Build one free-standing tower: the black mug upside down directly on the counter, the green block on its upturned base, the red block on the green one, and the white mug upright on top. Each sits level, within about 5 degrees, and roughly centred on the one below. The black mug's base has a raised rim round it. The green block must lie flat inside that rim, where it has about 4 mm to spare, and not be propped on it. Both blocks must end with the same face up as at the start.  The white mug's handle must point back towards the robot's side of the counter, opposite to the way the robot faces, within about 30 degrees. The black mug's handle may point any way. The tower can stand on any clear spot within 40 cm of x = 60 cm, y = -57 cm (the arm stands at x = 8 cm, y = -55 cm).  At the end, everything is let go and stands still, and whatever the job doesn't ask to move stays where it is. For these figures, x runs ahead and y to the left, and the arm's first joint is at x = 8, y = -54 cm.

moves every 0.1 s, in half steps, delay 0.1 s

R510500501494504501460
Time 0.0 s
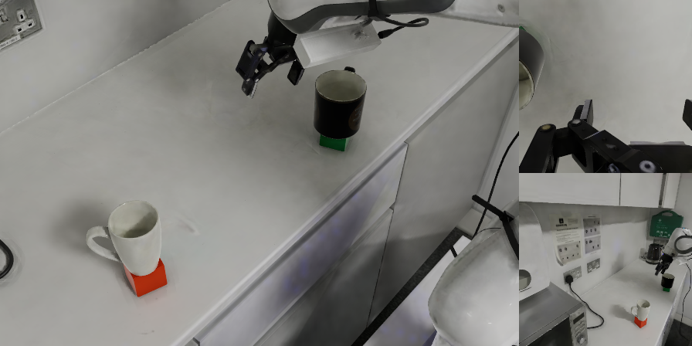C546 R505667453474596506421482442088e589578353

R518500502490510505460
R538500501477518510460
R554500503467526513460
R564498503460532517463
R566492506460534519474
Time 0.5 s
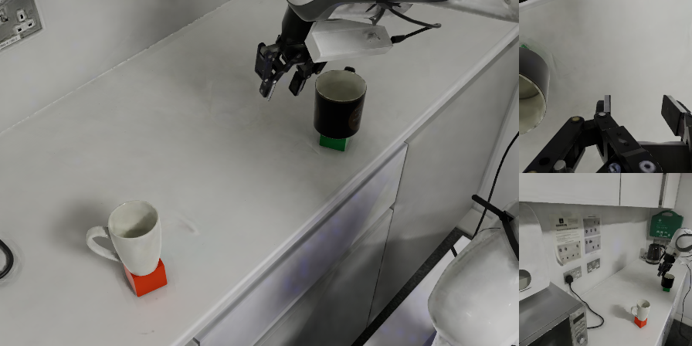C546 R510668453470595498417473451049e590578353

R564490505458534518484
R560490505458532518494
R558490507458532517500
R557492511458532517500
R555492513456534516500
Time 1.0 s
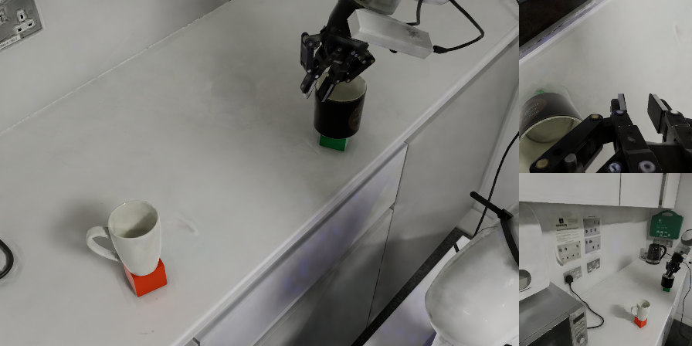C546 R524668453457589483414454478028e592578355

R555492515456534516500
R553494515456536516500
R551494516456536516500
R549494518456536516500
R549494518456534516500
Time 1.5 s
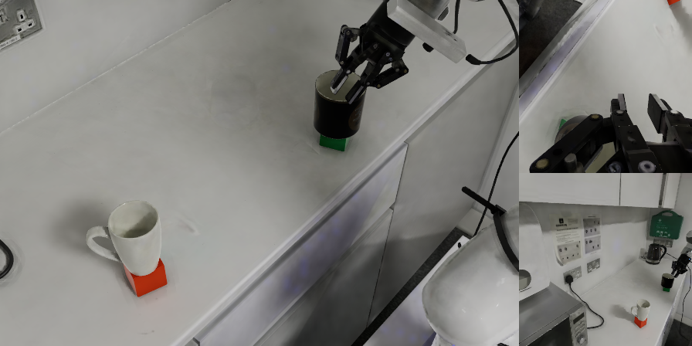C546 R535669454442577472419443510028e590578360

R546494522456534516500
R546496524454534516500
R544498526454534516500
R544500528455534514500
R542500530455534514500
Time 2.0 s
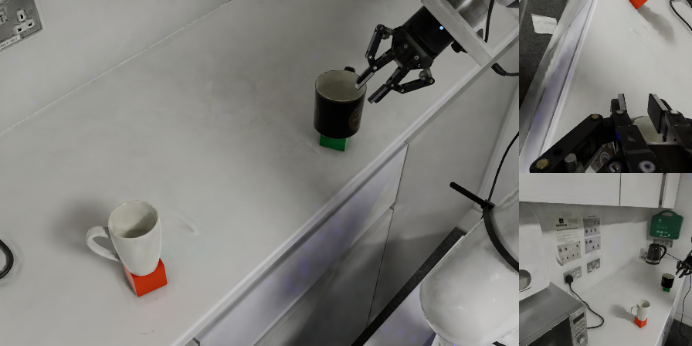C546 R544670456428561468431440541028e587578369

R540502530455534514500
R537502531454534516500
R535504533454534516500
R533506535454534516500
R531508537454532516500
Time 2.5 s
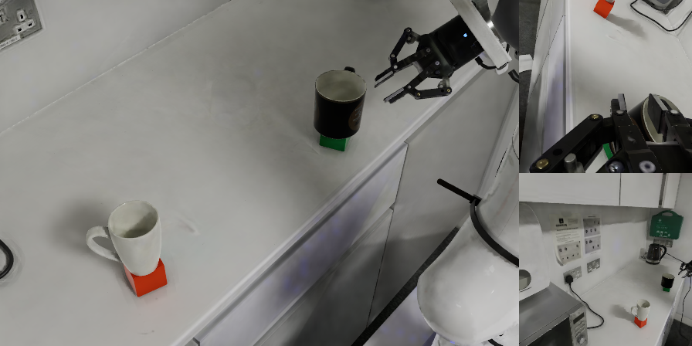C546 R552671459415544471449448569028e582579380

R529510539454532516500
R527510540454532516500
R522512544454532516500
R520514544454532516500
R514514545454532516500
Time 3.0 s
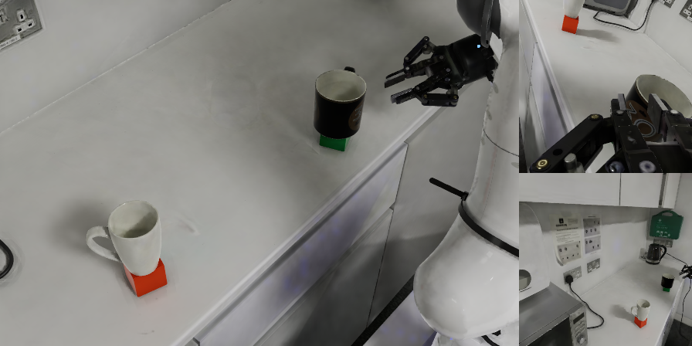C546 R556674464406528480471465589028e577583393

R510516547454534516500
R504518549456534518500
R500518548456534520500
R494520546456534520500
R490522545454534522500
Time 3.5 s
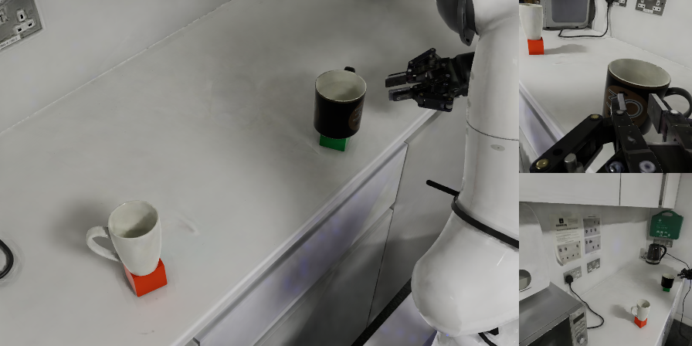C546 R557679472401516496494487599028e575588403

R488522545454534522500
R488522545454534522500
R490520545456534522500
R492520543458532522500
R495514534466526517500
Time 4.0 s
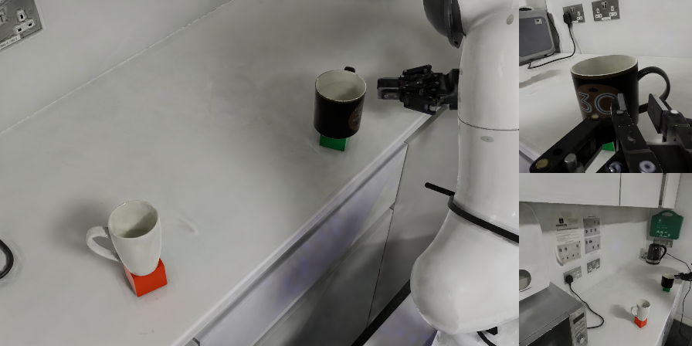C546 R555685480401506514514514598028e573592409

R497512530471522514500
R497510530475520512500
R497508530477520510500
R498508528477518510500
R498506522481516508500
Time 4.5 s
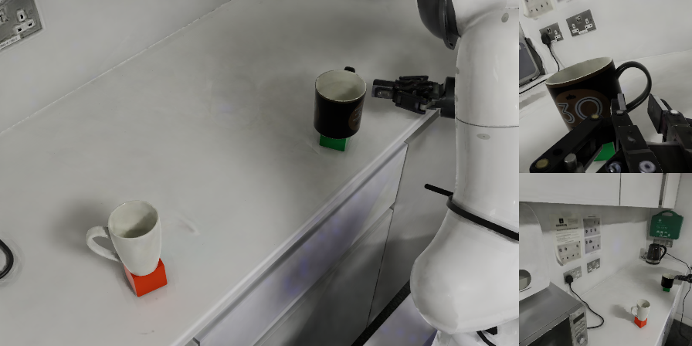C546 R553688484403502525524530592028e572594411

R498506520481516508500
R498506522481516508500
R498506522483516509500
R498502518487512507500
R499498512492508505500
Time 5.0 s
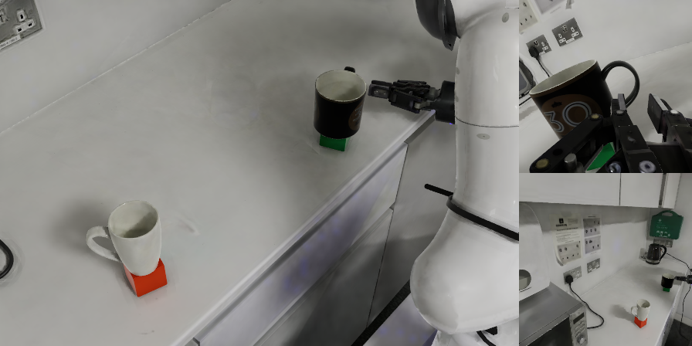C546 R553690487405501532530539587028e572594411

R501496510494506503500
R501496510494504503500
R501496510494504503500
R501496510494504501500
R501496510496504502500
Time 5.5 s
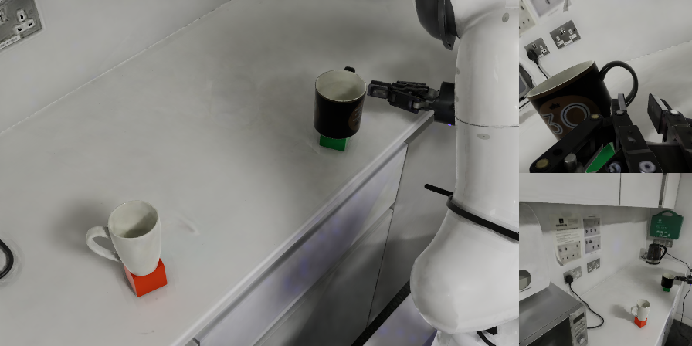C546 R553690487405500533530540586028e572594411

R501496510496504502500
R501494508496504502500
R501494508496504502500
R501494508496504502500
R501494508496504504500
R501494508496504504500
R501494508
R501494508
R501494508
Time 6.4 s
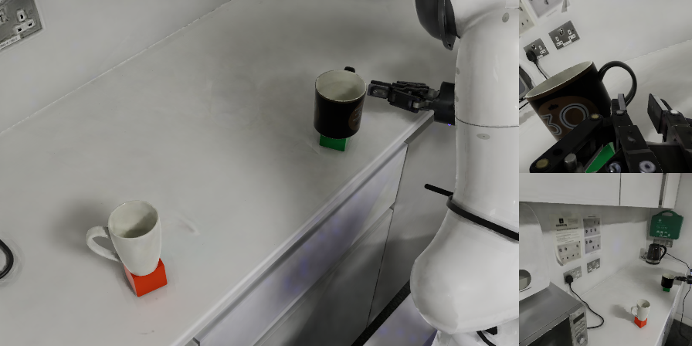C546 R553691487406501533530541586028e572594411

R501494506
R501494506
R501496506
R502496504
R502496504
R502496504
R500496504
R500496504
R500496504
R500496502
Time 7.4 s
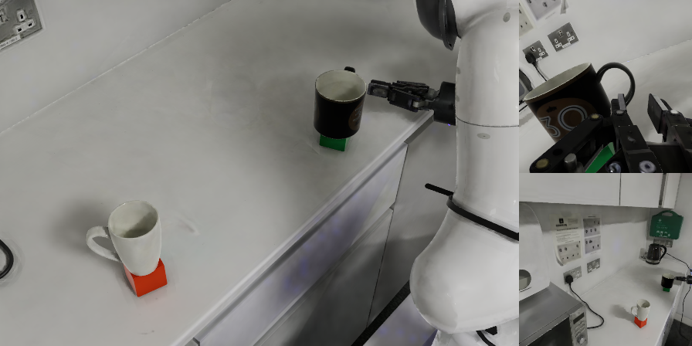C546 R553691488406500534531542585028e572594411

R502496502
R489492507
R479490512500504500500
R469490515
R461488515
R459488511
R459490509
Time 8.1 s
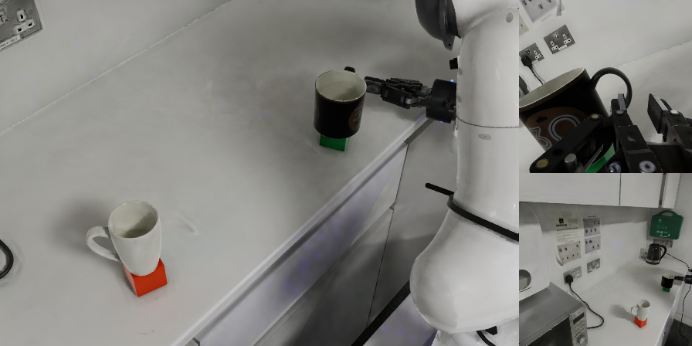C546 R549690491406500535532542585028e572594411

R461490509
R463492507
R467492505
R469494505
R476494504
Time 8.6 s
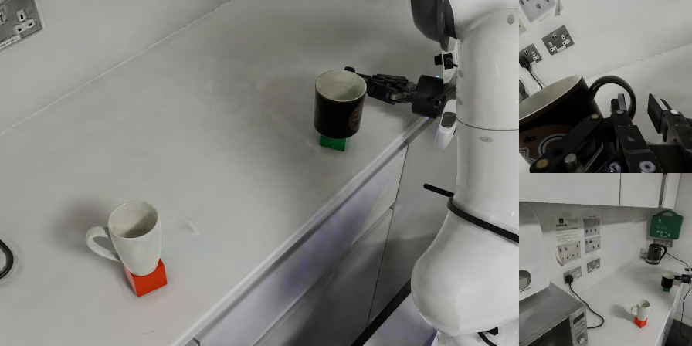C546 R543690493406500535532542585028e570593410

R478494502
R484494501500502500473
R488492499500502500473
R492492497500502498476
R494494497498502498486
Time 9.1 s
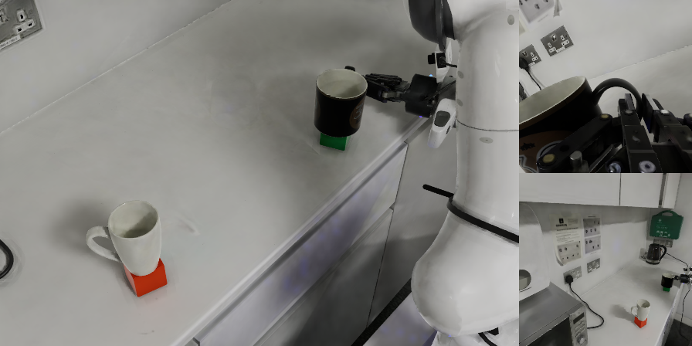C546 R541690494407499536532542585013e569593410

R494494497498502498489
R494496497500500498489
R494496497500500498489
R494498497
R494498497
R494498497
R494498497
R494484497
R494470497
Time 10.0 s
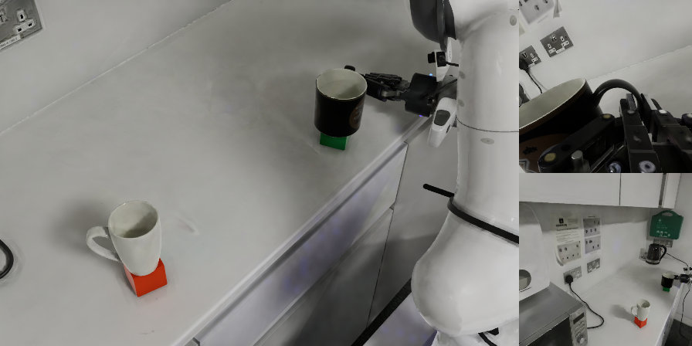C546 R541689494407500536532543585011e569592409

R495442494504500498490
R495416490508498499490
R494404475520494496490
R491396461533490495490
R488400449545486494490
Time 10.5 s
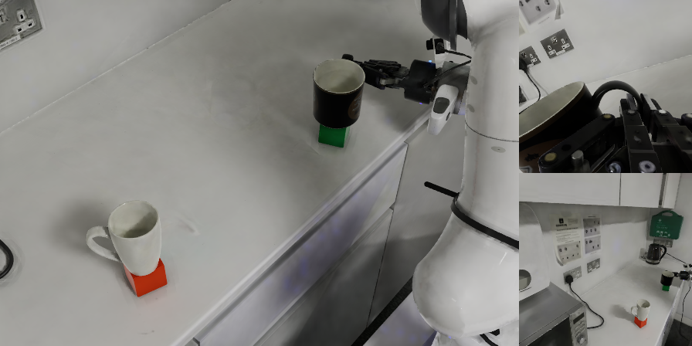C546 R540681494407501536533537587011e571588402

R487410443551486492490
R485420441553484491490
R485426442555484491490
R483426442557484489490
R485426444557484489490
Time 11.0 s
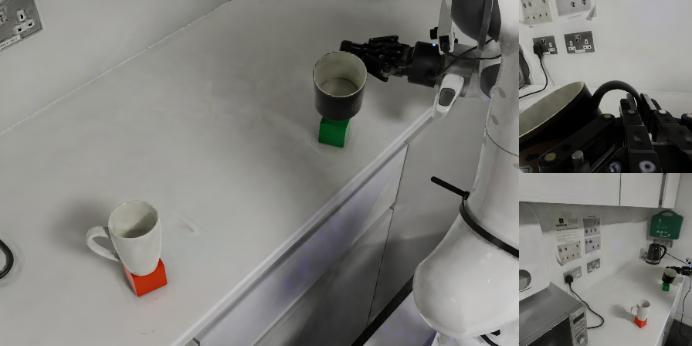C546 R537668487404497528527508596011e576583391

R485428442557484491490
R485428442557484491490
R487436443557486493490
R485442441557486493490
R485450439557486495490
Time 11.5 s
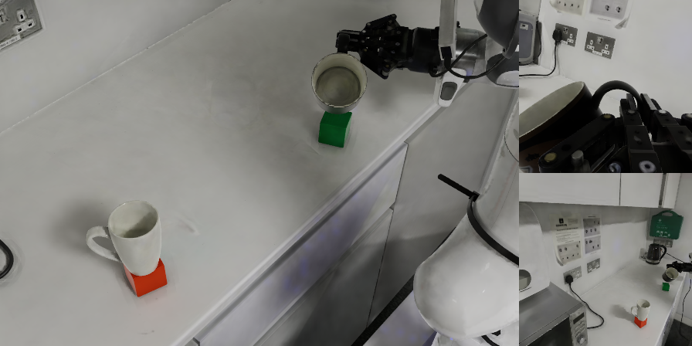C546 R534658480402496519519473594011e580580382

R483456438557486495490
R483462438558488497490
R481468438558488497490
R481474436558488499490
R481478436558488499490
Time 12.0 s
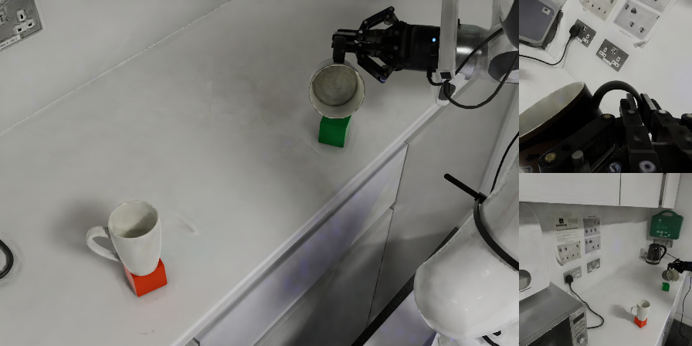C546 R531653471401495511512442581010e583578375

R480484434560488499490
R480486434560488501490
R478492432560488503490
R480494432560486503490
R480500432560486505490
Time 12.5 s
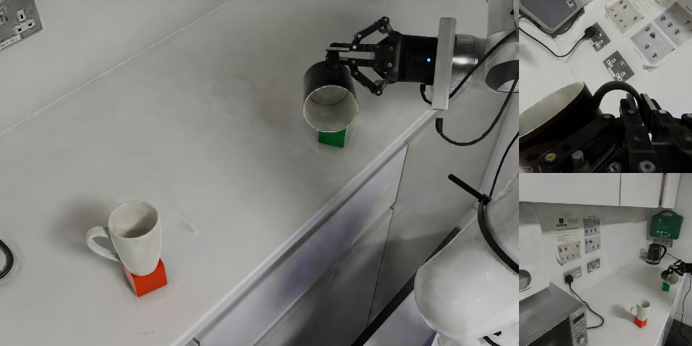C546 R527654462400494504507418557010e585578371

R480500432560486507490
R480504430559486509490
R480506428561486509490
R480508428561486511490
R480510428561486511490
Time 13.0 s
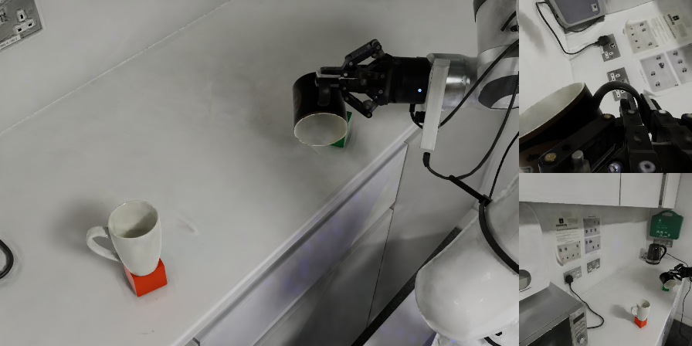C546 R523659452400494497505404526010e586578370

R480512428561484513490
R480516430561484513490
R482518432559484513490
R482522434559484513490
R482522434559484513490
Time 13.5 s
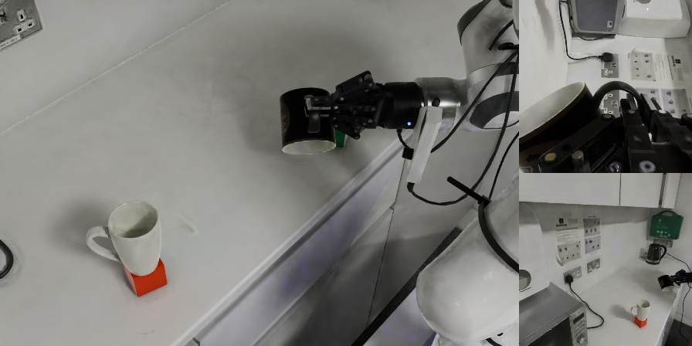C546 R519665441401493489508401492010e585578371

R482522434561484513490
R482522434561484515490
R484522434561484515490
R484522434559486515490
R483522436559486513490
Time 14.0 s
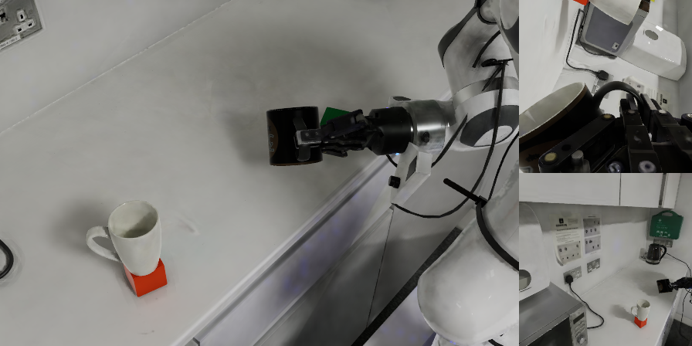C546 R515672430402495481513410459010e583578374

R481524436561486513490
R481526436561486511490
R483528438561486513490
R483528440559486513490
R490518457545488512490
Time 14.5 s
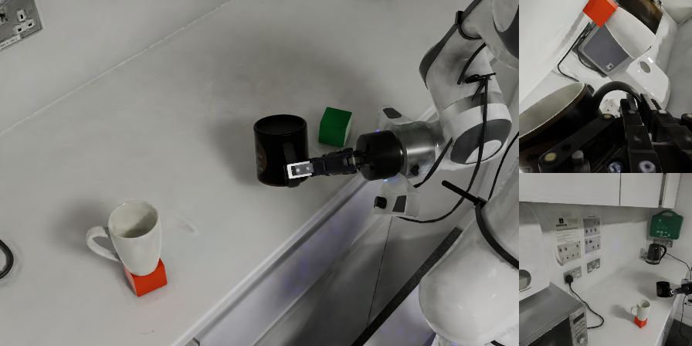C546 R511679419403499474519429432010e581578375

R495522469539490511490
R498524480535492511490
R499526486531492511490
R499526488527494510490
R497520490523494510490
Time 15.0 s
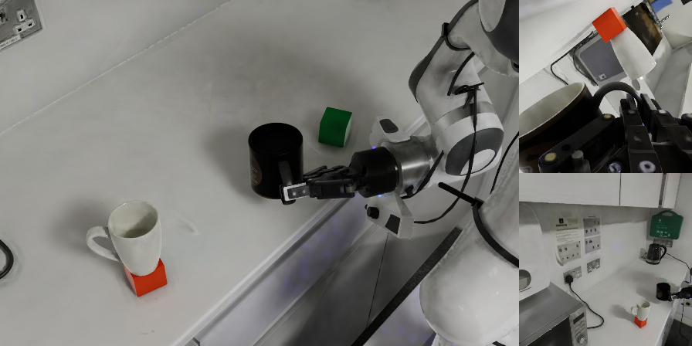C546 R510685414404501471523445420010e579578378

R496508496517494510490
R496504500515496509490
R496502504515496511490
R496502506515496511490
R493504507515496511490
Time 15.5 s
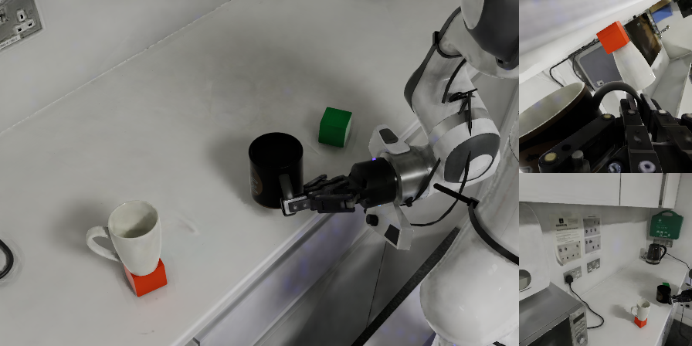C546 R510690412405503470525451416010e576579381

R493498509513496511490
R493492509511496511490
R493486507509496513490
R493482507507498513490
R493480507505498512490
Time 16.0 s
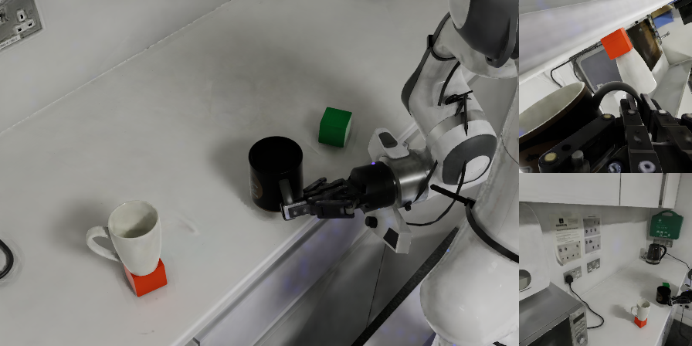C546 R510692412405504470525454415010e574580384

R493480507505498512490
R493480507505496512490
R493480507505496512490
R493480507507496513490
R493480507507498511490
R494480505507498511490
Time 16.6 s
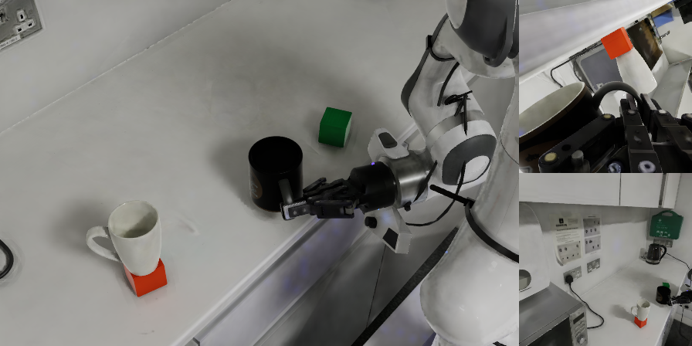C546 R510692413405504470525454415010e573580385

R494480505505498510490
R494486505505498508490
R494490505503498506490
R494498505503498506490
R494502505502500504490
R494506505
R494508505502500502490
R494510505
R493508507
R493508507506498504490
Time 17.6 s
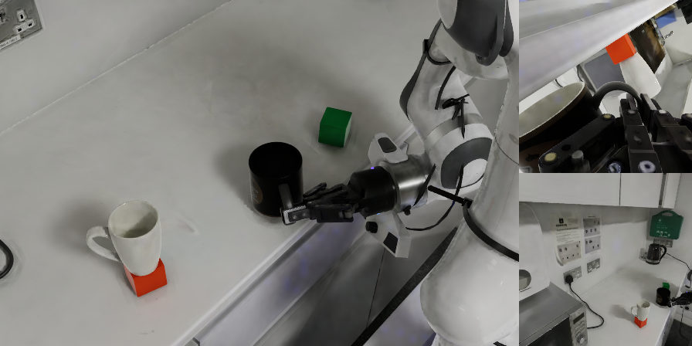C546 R510695412405505471523451416010e571581387

R493510507506498504490
R493508507507496507490
R493510507507496507490
R493510509507496509490
R493508509507498509490
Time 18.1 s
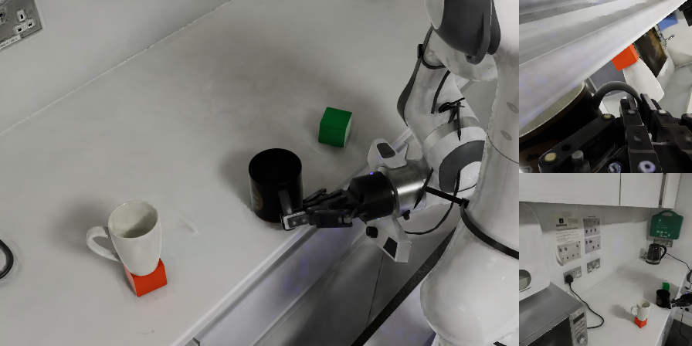C546 R510698412405507471522451416010e569582389

R500500500500500500490
R500500500
hold
hold
R500500500500500500517
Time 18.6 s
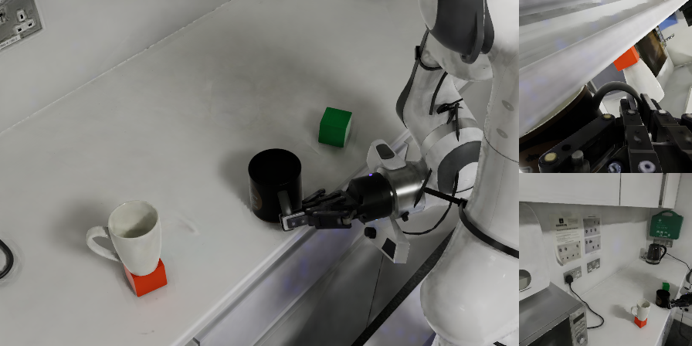C546 R510699412405506471523452416010e568583391

R500500500500500500517
R500500500500500500517
R500496500500500502515
R500496500502500502505
R500496500
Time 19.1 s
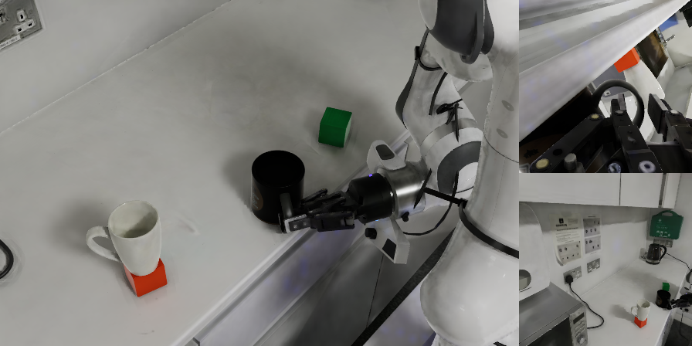C546 R510699412405507471522451416028e568583391

R500496502
R500496502
R500496502
R500496502
R500496502
R500496502
R514494505
R525492508
R547490514
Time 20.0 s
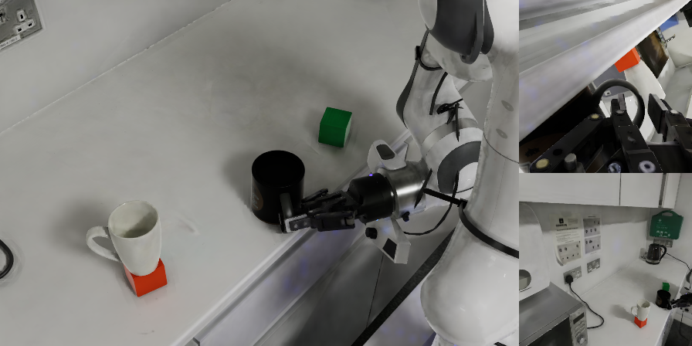C546 R511699413404507472522451415028e568583391

R565488518
R576480531502496496500
R581476543503498492500
R575468557502498482500
R569460566502500474500
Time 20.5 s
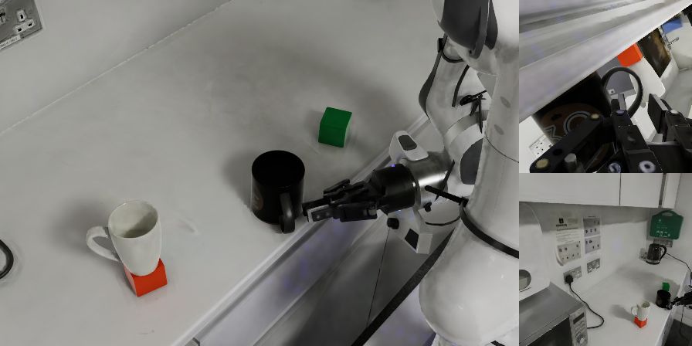C546 R521698418404510473519452414028e572582389

R562456572505500468500
R560450575507502466500
R560448575507502466500
R562452576507504464500
R550466552504502472500
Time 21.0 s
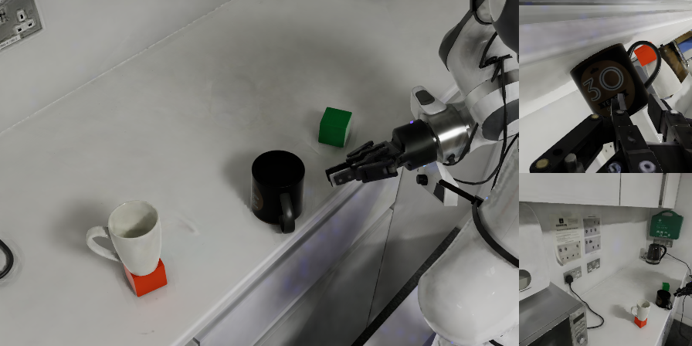C546 R531692432407528475509452413028e582578376

R548470552505502470500
R549474556505502464500
R547478556503500462500
R545476566506502456500
R544476572506502450500
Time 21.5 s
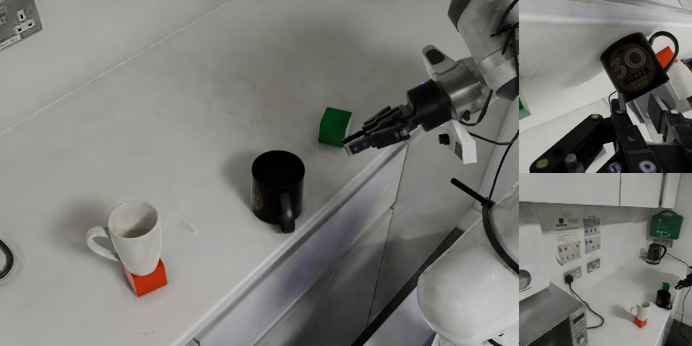C546 R538687443413545479497454411028e588578366

R540482574509504445540
R534484573509504443540
R524490568509506443540
R519496562509506443536
R509504555507506440526
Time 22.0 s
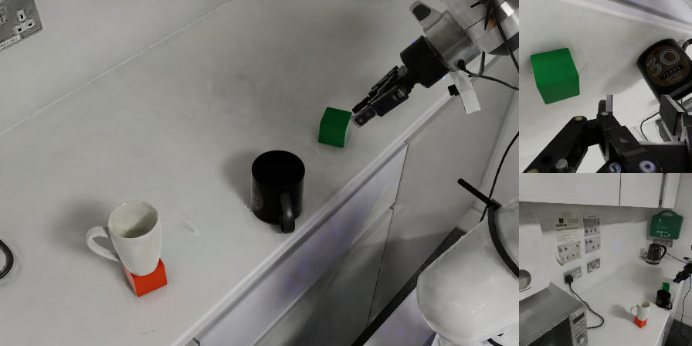C546 R541683457431571485481463409055e588578361

R504510551507506440517
R498514550507506438507
R494518550509506439500
R494522550509506439500
R494526550507506442500
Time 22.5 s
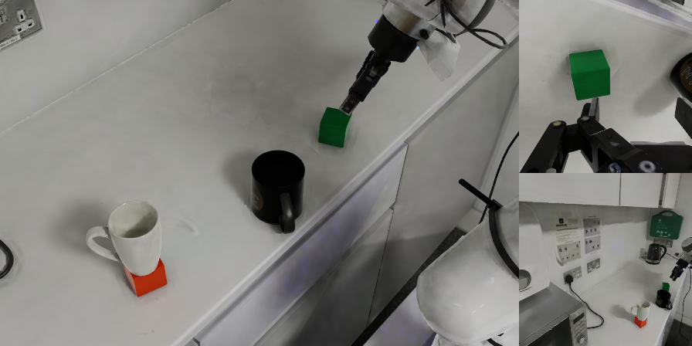C546 R539683465459591493466478409077e585577361

R500524542504504456500
R505530539503504460500
R511532537503504462500
R511532533503504462500
R507530531503504466500
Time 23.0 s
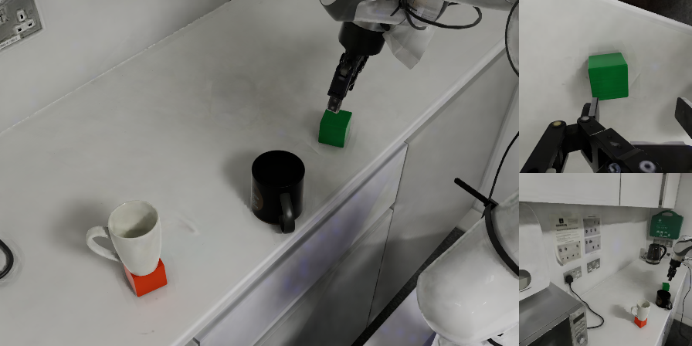C546 R536686470482598498459490409077e580577364

R510530525502502472500
R512532521502502476500
R516532519502502478500
R517530517502502480500
R515524515499500484500
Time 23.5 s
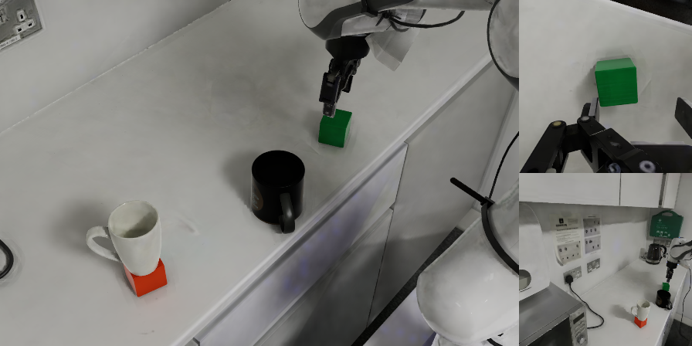C546 R535689471494600500456497410077e577577367

R513520515499500488500
R515514515499500490500
R515512515501500490500
R515512515501498490500
R515512513499498490500
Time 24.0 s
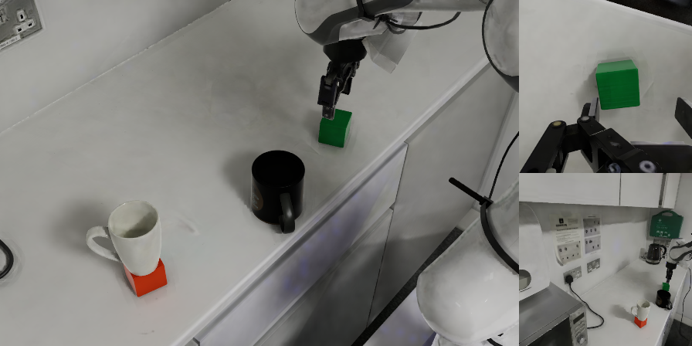C546 R535690471496600500456498410077e576577368

R515512513499498490500
R515512513499498490500
R515512513499498490500
R513512513499498490500
R513512513499498490500
R511512511499500492500
R511510509499500494500
R511508509499500494500
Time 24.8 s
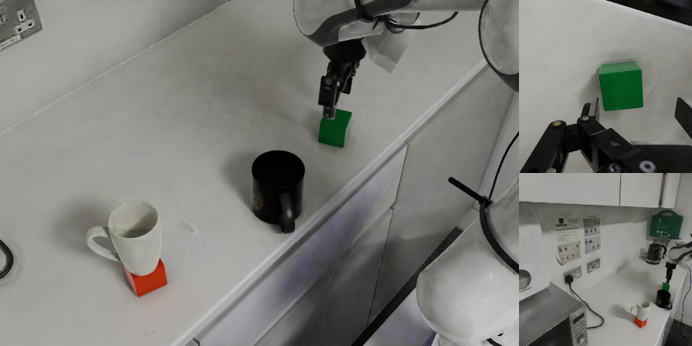C546 R536691472497600500456499410077e575577369

R511508507499500494500
R509508507499500494500
R509508507499500494500
R509508507499500494500
R509508507499500494500
R509508507499500494500
R507506507
R506504504
hold
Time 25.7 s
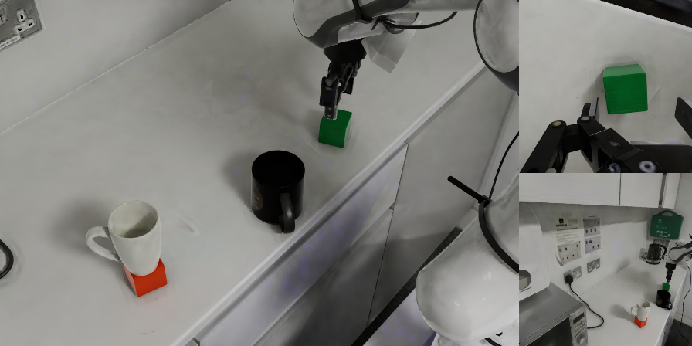C546 R537692473499600500456500410077e574577370

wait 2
R502498496
R500498496
hold
R502500502500492500500
R501502506500482500500
R501512508500478500500
R501524510498476500500
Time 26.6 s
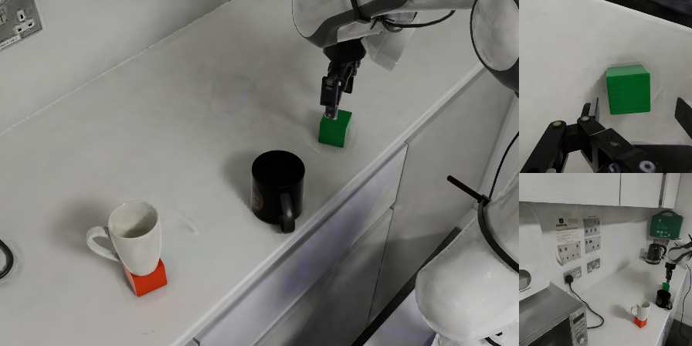C546 R537692474500600500459500409077e574577371

R501538508500482500500
R501546510500488502500
R501548508502492502500
R501548506502494502500
R500544502502494504500
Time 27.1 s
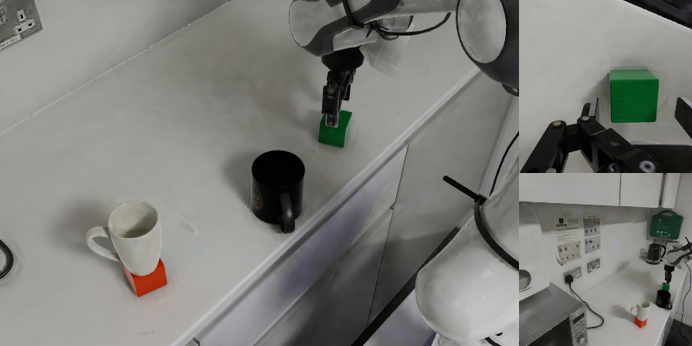C546 R537698475502600499465500406077e572578375

R500542500502494504500
R500536498504496504500
R498532496503496506500
R498522496503496506460
R498514496501496506460
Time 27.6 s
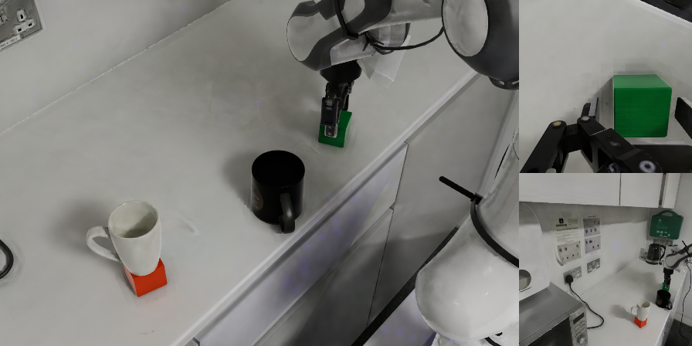C546 R538704475503600499465500406075e570579378

R498506496501496506460
R498504496501496506460
R498504496503496506460
R498504496501496506460
R498504496501496506460
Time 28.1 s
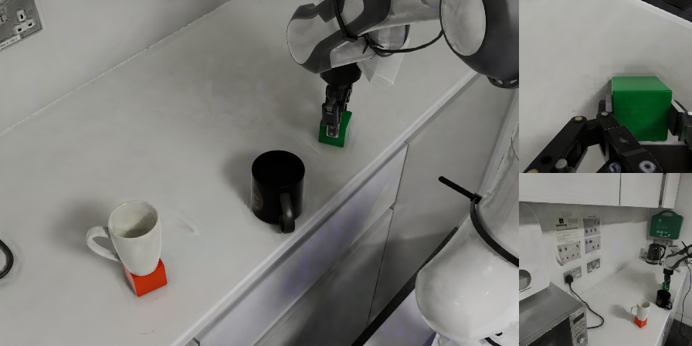C546 R538705475503600499466500406051e569579379

R498504496501496506460
R498504496501496506490
R498504496501496506490
R498504496501498506490
R499504494
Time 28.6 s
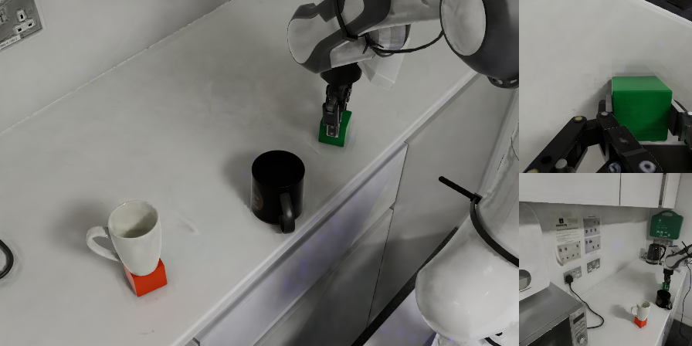C546 R538705475502600499467500406051e569579379

R497492490502502504490
R495482486502506502490
R490450479502512502490
R486418473502520502490
R479380462500528502490
